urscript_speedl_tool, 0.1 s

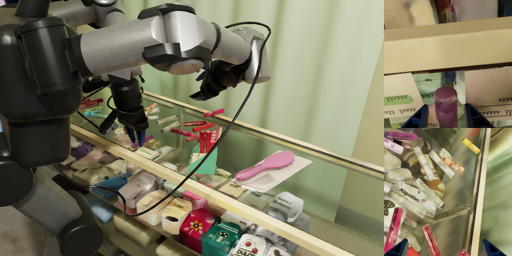R 12 453 1093, -54 54 65, 32 -58 75, 60. L -185 632 1061, 9 99 11, -75 0 66, 30. Camera 648, 0 48 88, 100 1 0

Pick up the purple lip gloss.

speedl(in_tool([0.000, 0.000, 0.000, 0.00, 0.00, 0.00]), a=5) # right
rq_move(106) # right
speedl(in_tool([0.000, 0.000, 0.000, 0.00, 0.00, 0.00]), a=5) # left
rq_move(255) # left
